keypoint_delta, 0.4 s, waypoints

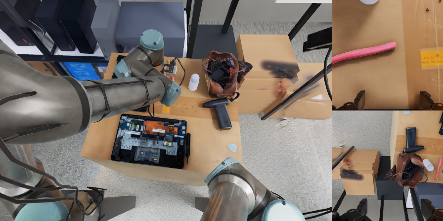R 359 324 301, 2 86 50, -100 1 2, 88. L -45 762 455, 0 100 0, -18 0 -98, 88. Camera 769, 0 91 41, 100 0 0

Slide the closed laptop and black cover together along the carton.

L489501502502500504500500495
